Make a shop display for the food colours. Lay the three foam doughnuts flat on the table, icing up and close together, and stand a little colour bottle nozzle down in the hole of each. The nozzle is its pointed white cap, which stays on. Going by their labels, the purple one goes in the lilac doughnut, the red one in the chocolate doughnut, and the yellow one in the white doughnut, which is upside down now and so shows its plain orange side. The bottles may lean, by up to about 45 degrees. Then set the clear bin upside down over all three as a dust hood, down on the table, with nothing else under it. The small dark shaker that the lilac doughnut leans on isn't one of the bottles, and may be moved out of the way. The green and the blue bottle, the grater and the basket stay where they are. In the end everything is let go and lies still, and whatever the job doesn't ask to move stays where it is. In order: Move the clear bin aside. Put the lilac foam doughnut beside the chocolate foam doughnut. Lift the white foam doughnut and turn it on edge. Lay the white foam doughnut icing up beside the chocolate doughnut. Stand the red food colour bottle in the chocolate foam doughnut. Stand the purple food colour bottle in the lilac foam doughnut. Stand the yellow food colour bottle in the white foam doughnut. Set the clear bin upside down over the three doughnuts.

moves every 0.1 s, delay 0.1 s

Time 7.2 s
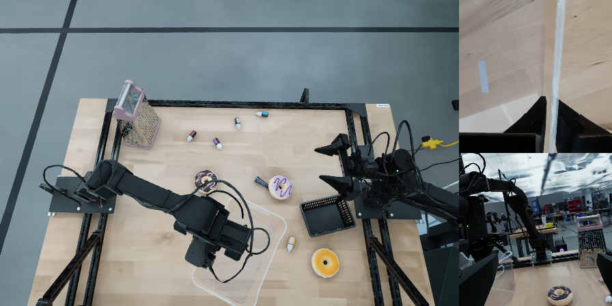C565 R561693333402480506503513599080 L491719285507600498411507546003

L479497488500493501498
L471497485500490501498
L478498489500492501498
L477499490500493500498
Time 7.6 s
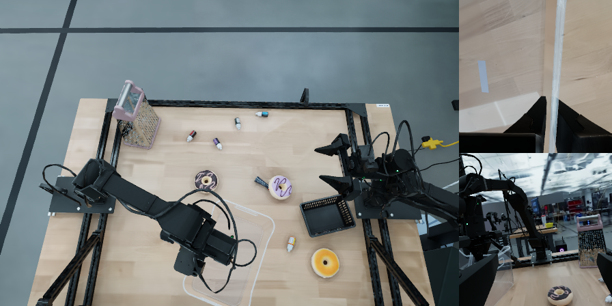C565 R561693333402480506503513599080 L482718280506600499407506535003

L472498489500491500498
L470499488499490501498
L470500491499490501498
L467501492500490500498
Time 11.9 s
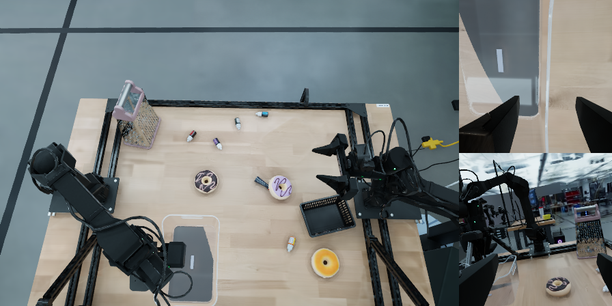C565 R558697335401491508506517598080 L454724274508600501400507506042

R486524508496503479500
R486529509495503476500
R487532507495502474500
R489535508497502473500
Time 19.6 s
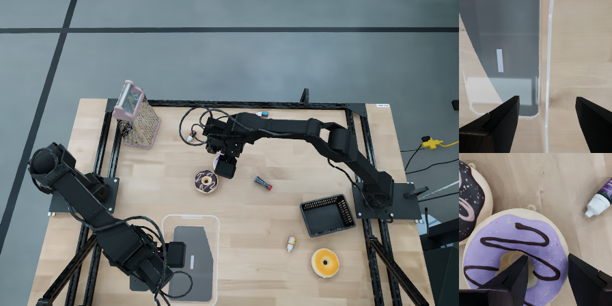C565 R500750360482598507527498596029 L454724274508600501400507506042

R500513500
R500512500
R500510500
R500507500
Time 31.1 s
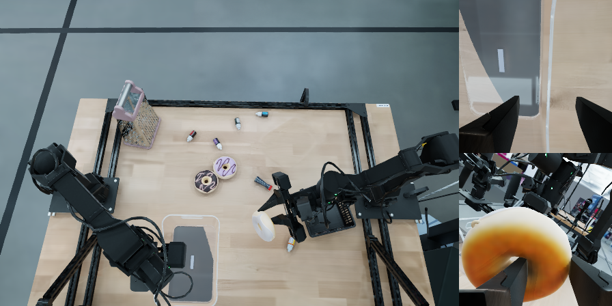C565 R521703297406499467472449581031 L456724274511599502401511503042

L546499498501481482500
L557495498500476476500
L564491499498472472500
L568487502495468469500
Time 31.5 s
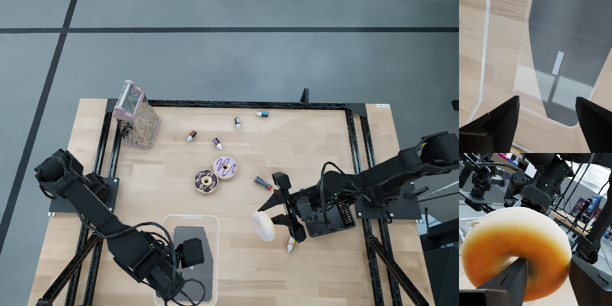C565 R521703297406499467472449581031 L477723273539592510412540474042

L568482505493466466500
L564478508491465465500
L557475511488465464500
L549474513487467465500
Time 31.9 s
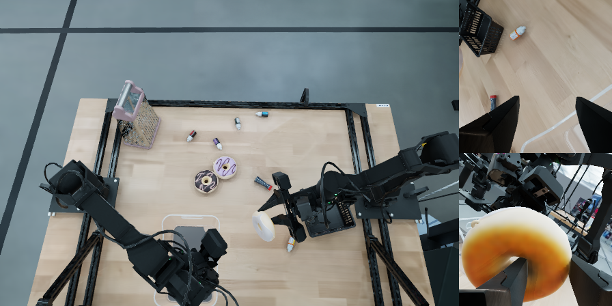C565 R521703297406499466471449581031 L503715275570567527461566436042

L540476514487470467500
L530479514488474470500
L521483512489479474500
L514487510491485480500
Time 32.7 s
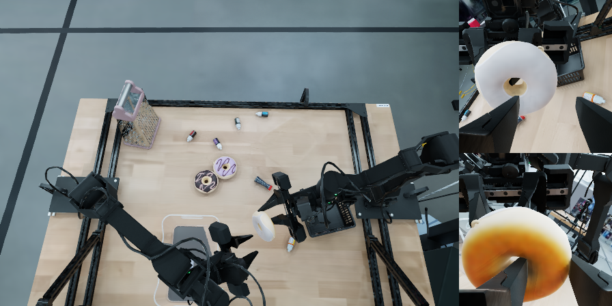C565 R521703297406499466471449581031 L518705282579534551529553420042

hold
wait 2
L503501503
L507501506
L512504509
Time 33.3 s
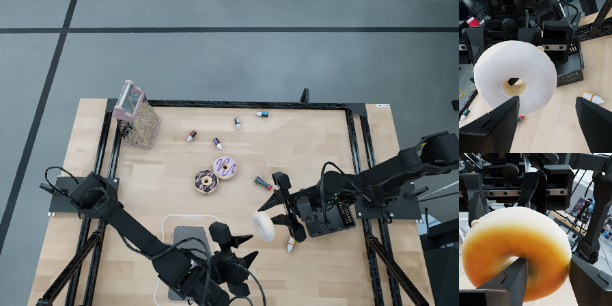C565 R521703297406499466471449581030 L519705283579534551529552420042

L513504509
L512504508
L507501505
L506501503
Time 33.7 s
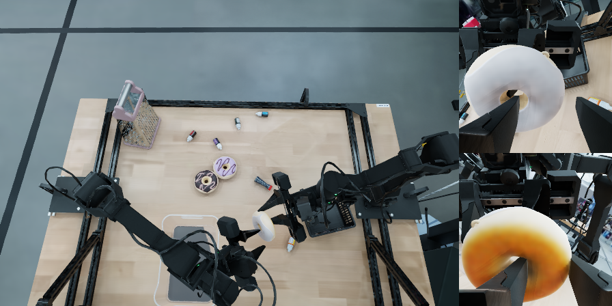C565 R521703297406499466471449581030 L524707286579535551529552420042

L506502504
L506502504
L505502504
L504502503
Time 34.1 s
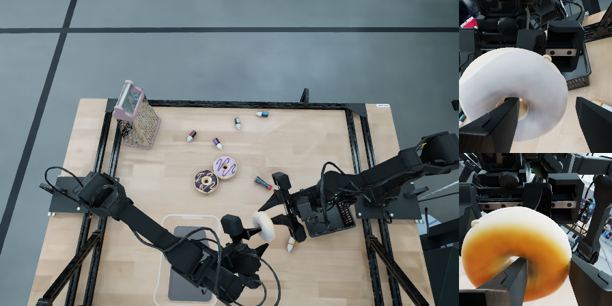C565 R521703296406500466471449581030 L526708287579535551528553420042

L504502502
L504501502
L504502503
L503501502
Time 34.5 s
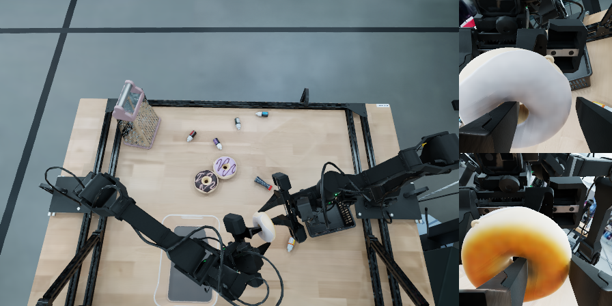C565 R522703296406499466471449581030 L527708288579535551529553420043

L502500501500500499473
L501500500500500499473
L500501500500500500480
L500500500500501500482
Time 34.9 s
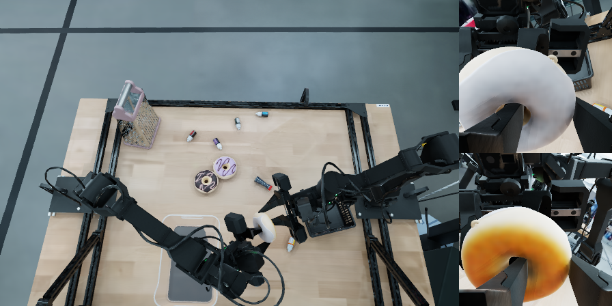C565 R522703296406499465470449581030 L528708289579534551529553420034

L500500500500501500483
L500501501500500501484
hold
hold
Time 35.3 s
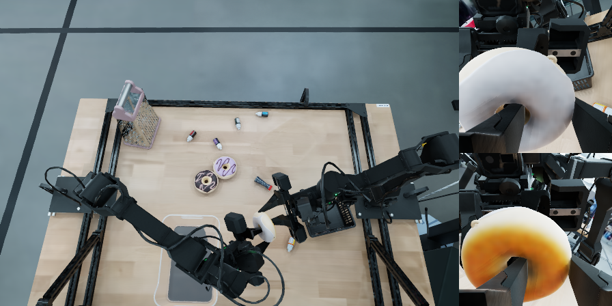C565 R522703296406499465471449581030 L528708289579534551528553420032

hold
R500500500500500500514
R500500500500500500511
R500500501500500500508
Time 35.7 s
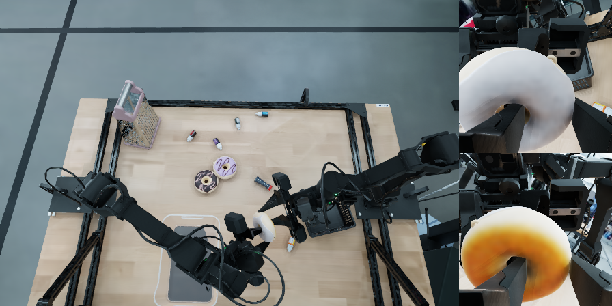C565 R522703296406499466471449581040 L528709288579535550528553420032

R501501500
R505501502
R510501503
R514501505
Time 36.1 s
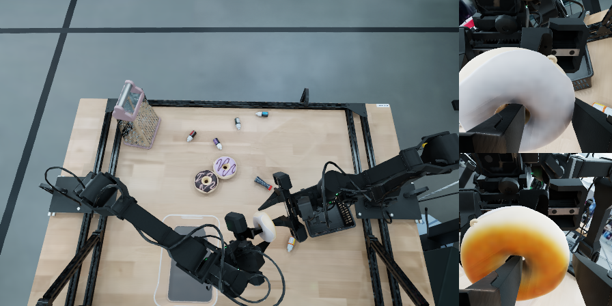C565 R523703297406499466471449581040 L528709289579535550528553420032

R514501505
R512502504
R509495503
R507490502
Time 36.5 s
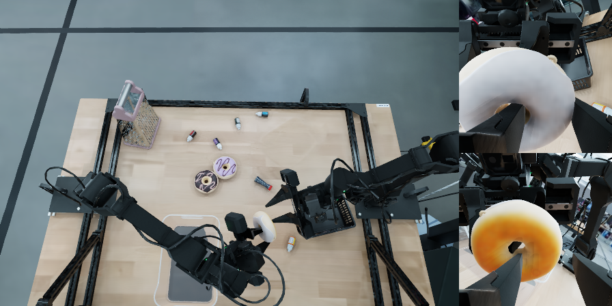C565 R528702299406499467472449581040 L528709289579535550528553420032

R507487502
R506488502
R504487501
R502485500
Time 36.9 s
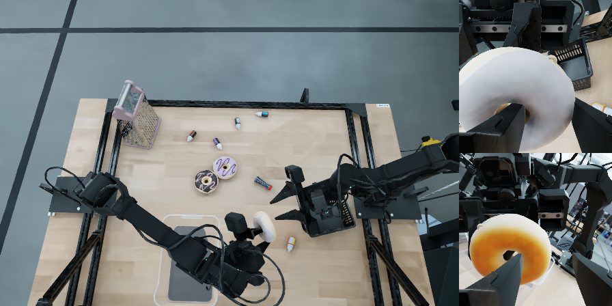C565 R530697300406499467472449581040 L528709289579535550528553420032

R501485499
R501485499
R500490499
R500495499
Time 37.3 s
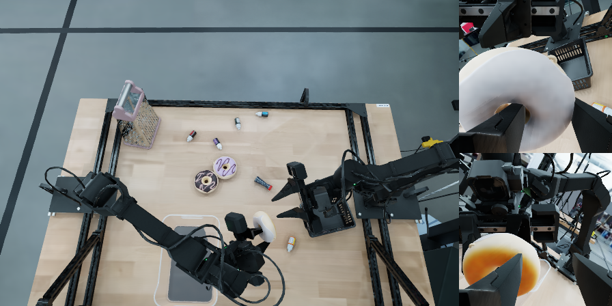C565 R530692300406499467472449581040 L528709289579535550528553420032

hold
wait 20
R500495501
R500488500
R500484500
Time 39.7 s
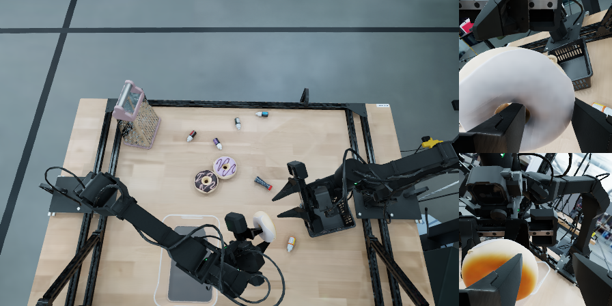C565 R530690300406499466471449581040 L528709289579535550528552420032

R501485500
R501490500
R500490500
R500487500
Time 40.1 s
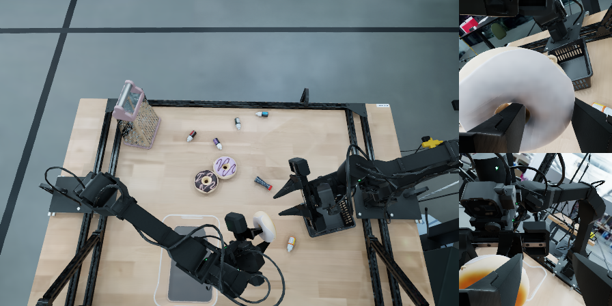C565 R530685300406499466471449581040 L528709289579535550528552420032

R500484500
R500485500
R500490500
R500496500
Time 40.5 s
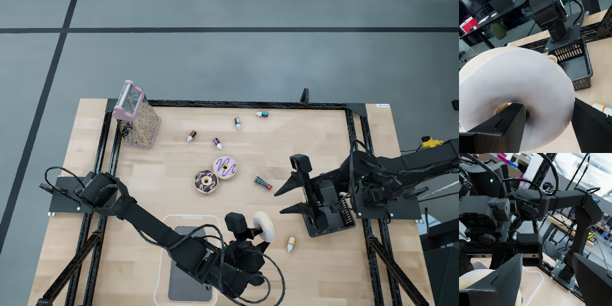C565 R530679300406499466471449581040 L528709289579535550528552420032

hold
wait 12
R500501500
R500503499497500497500
R499509498494500492500
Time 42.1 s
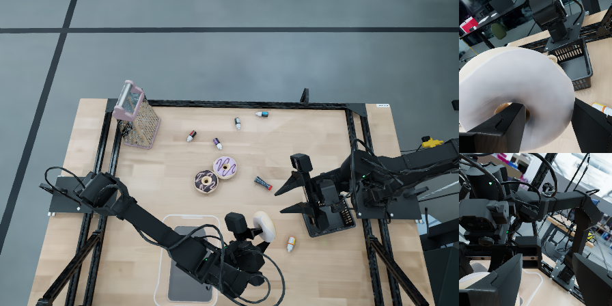C565 R530680300406500466471450581040 L528709289579535550528552420031

R499514498490500487500
R499517498488500483500
R499520498486501480500
R501522497484502478500
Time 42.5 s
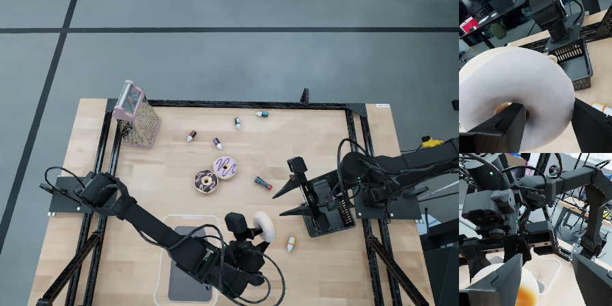C565 R529686299407515466463471588040 L528708289579535550528552420031

R503524497482504476500
R505526497481505475500
R507526498481507474500
R510526498481508472500
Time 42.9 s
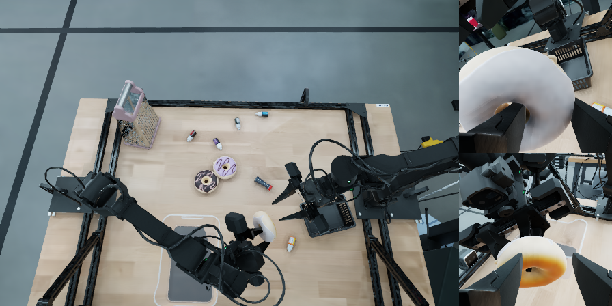C565 R531697299413536466467508594040 L528708289579535550528552420031

R512524499481510472500
R514523499482511473500
R515522499484512474500
R516519500486512476500
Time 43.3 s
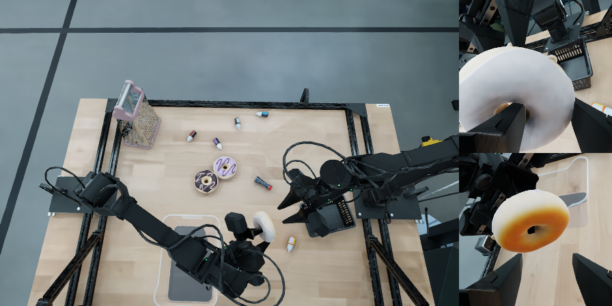C565 R536707299425558467491540591040 L528708289579535550528552420031

R516517501487512478500
R516515501489512479500
R515512500491511482500
R512508500493509486500
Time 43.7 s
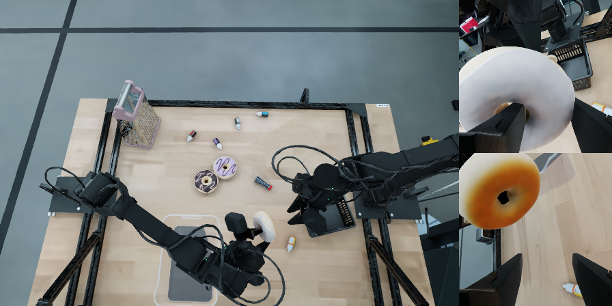C565 R542713299438572468519553583040 L528708289579535550528552420031

R509506501495507490500
R505503501498504494500
R502501500
hold
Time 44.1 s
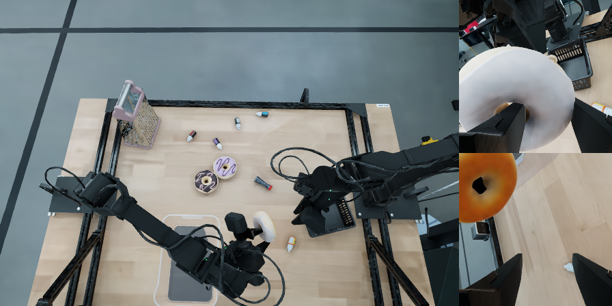C565 R545715299443576469530554579040 L528708289579535550528552420031

hold
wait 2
L501504501500501502490
L503507504499501503490
L505516510498501508490
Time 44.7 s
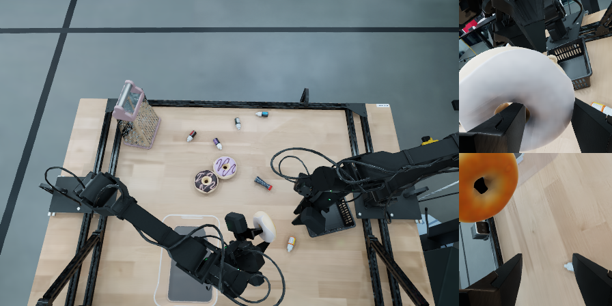C565 R545715299443576469530554579040 L528710289579537550526553419031

L507523514497502512490
L505529518496502516490
L504531518494502517490
L500530519493501517490
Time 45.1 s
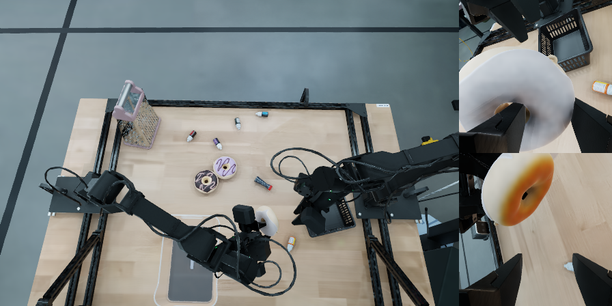C565 R545715299444576469530554579040 L530720296570554546514553416031

L497530519493500517490
L494528518492499517490
L492527517492499517490
L490525517491498516490
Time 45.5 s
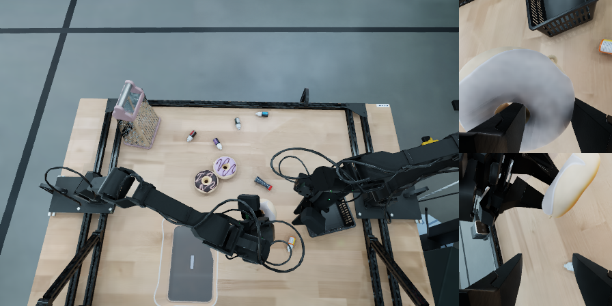C565 R545715299444576469530554579040 L528731304554574540504545411031

L488523516491498515490
L485521516491497515490
L484519515491496515490
L482517513490495515490
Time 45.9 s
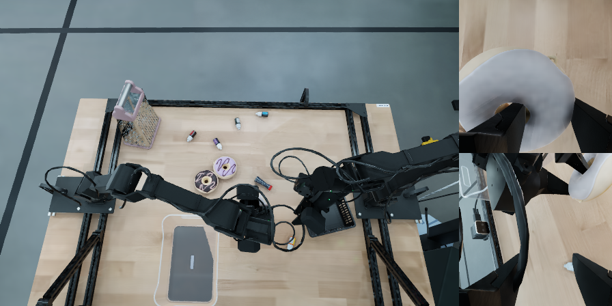C565 R545715299444576469530554579040 L523740311535588532500535406031

L481516513489494515490
L480514511489494515490
L479512510489494514490
L479509509490493513490
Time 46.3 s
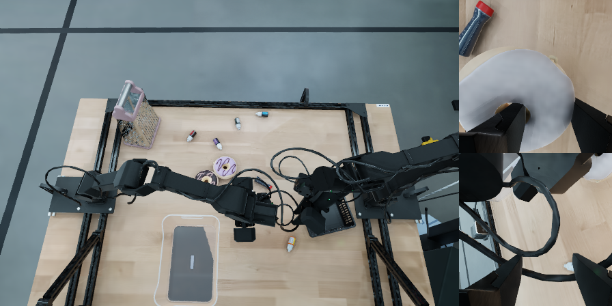C565 R545715299444576469530554579040 L515745316513597521503521402031

L479508508490493513490
L479506507490492513490
L479504506489492513490
L480502505489492512490
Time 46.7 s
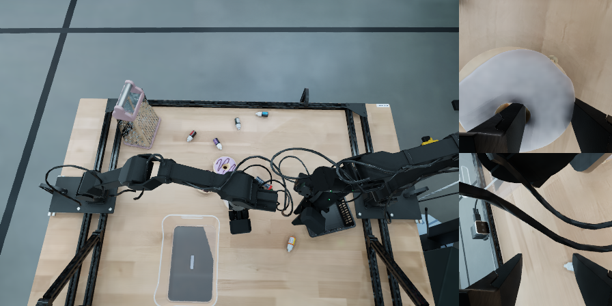C565 R545715299444576469530554579040 L507748319494599508511509401031

L480502504490491512490
L485506502492493509490
L489510502494495507490
L493513500497498504490
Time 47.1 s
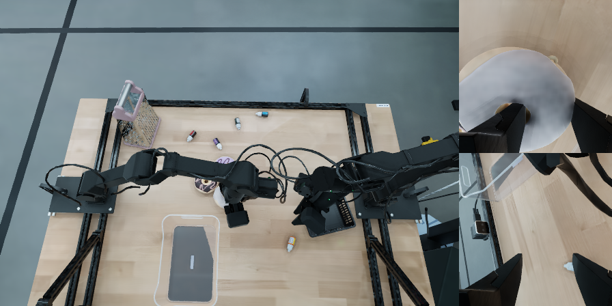C565 R545715299444576469530554579040 L501750321481598496521500402031

L498514500
L500510500
L500505500
L500502500500500500514
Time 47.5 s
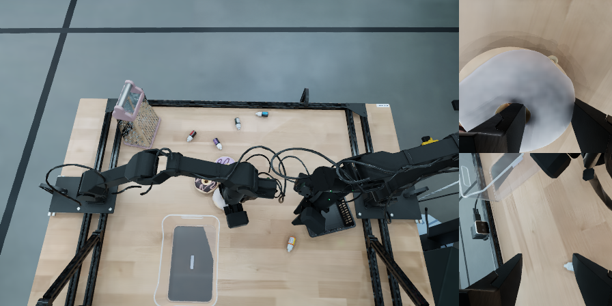C565 R545715299444576469530554579040 L501753321480598495521499402031

L499501500500500501510
L499501500500500501507
hold
L500497500
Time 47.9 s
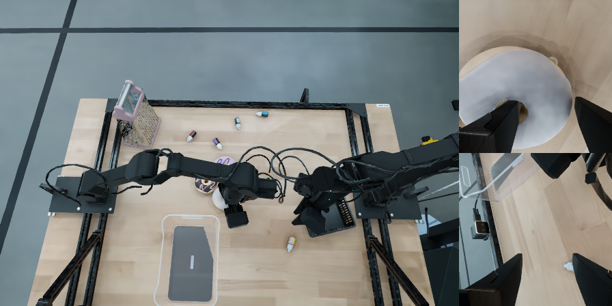C565 R545715299444576469530554579040 L501754321479598495521500402041

L501494500
L502487501
L503481501
L502482501500500500493
